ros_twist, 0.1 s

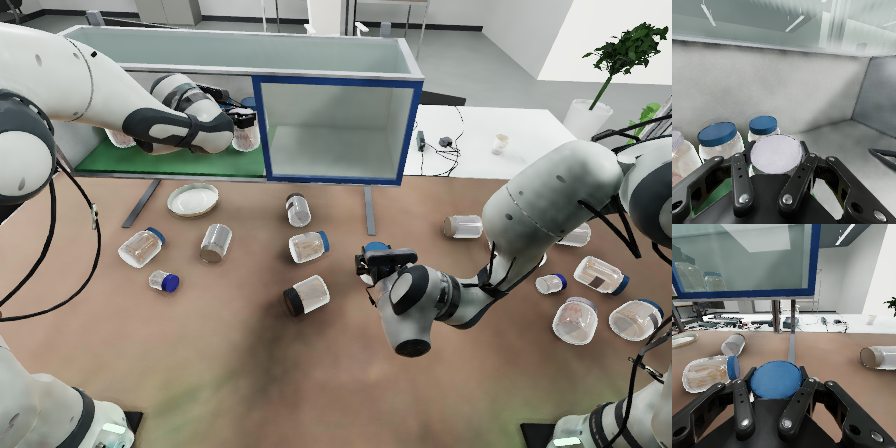R 455 -94 128, 96 9 -28, 10 -99 1, 70. L 764 315 374, 89 -38 -26, -39 -92 1, 73. Camera -144 34 822, 71 -1 -71, 2 -100 3

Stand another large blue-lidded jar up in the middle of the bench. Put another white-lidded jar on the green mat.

right_twist: {linear: {x: 0.000, y: -0.002, z: -0.004}, angular: {x: 0.01, y: -0.03, z: -0.04}}
right_gripper: {position: 0.060}
left_twist: {linear: {x: 0.000, y: 0.000, z: 0.000}, angular: {x: 0.00, y: 0.00, z: 0.00}}
left_gripper: {position: 0.062}
